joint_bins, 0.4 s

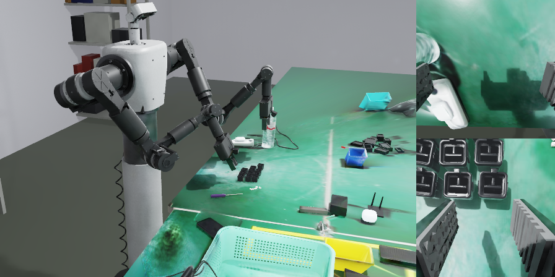R joints -67 115 39 -79 -16 93 47, 419 108 68, 44 7 -90, 10 -99 -3, 38. L joints -121 -107 87 -108 24 135 10, 488 440 169, 3 1 -100, 3 -100 -1, 80. Camera 950 -1675 877, -32 88 -34, 94 35 0

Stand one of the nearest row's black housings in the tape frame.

135 126 119 147 133 123 152 104 128 128 128 128 128 128 128 255
